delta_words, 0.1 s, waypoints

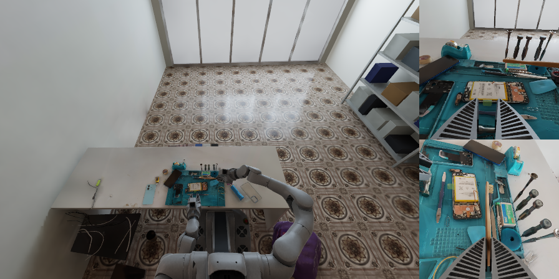R 25 1196 632, -54 79 28, 12 -25 96, 6. L -150 1216 509, -6 50 86, 100 0 7, 29. Camera 1289, -2 75 66, 100 3 0

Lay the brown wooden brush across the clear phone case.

R right 56 up 18 near 20 cw 9 tipright 1 close 4 L right 0 tipaway 0 open 2
